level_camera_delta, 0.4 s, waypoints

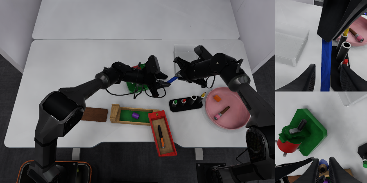R 170 689 379, -42 86 29, 75 51 -42, 13. L 118 716 368, 87 49 9, 17 -11 -98, 32. Camera 876, 0 91 41, 100 0 0

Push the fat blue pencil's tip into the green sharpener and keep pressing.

R500500500500500500487 L519512505502499500501
